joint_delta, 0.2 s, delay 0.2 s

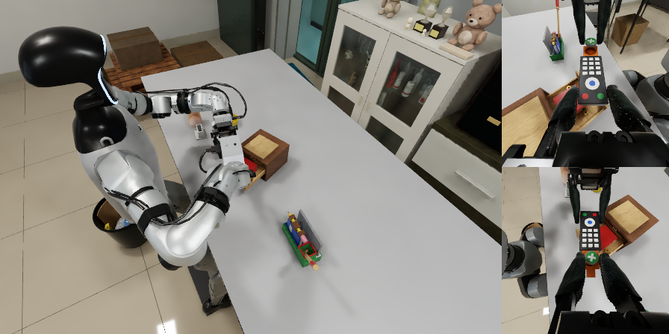R joints -26 -79 27 -30 56 40 40, 249 -90 155, 23 71 -67, 96 -27 4, 19. L joints -43 33 -36 13 -18 13 -77, 273 -5 132, -20 -84 -50, -97 26 -4, 38. Camera 63 -555 719, 31 59 -74, 89 -46 0

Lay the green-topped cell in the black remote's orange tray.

R499513510507486498501481 L500500500496500501500462
